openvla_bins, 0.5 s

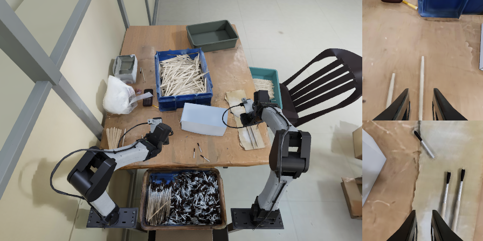R 332 5 1022, -10 19 98, 97 -22 14, 18. L -111 64 993, -2 -26 96, 99 -11 -1, 25. Camera 952, -2 -54 -84

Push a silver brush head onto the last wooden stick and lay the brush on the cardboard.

96 164 108 110 123 94 63 129 130 130 127 129 130 66
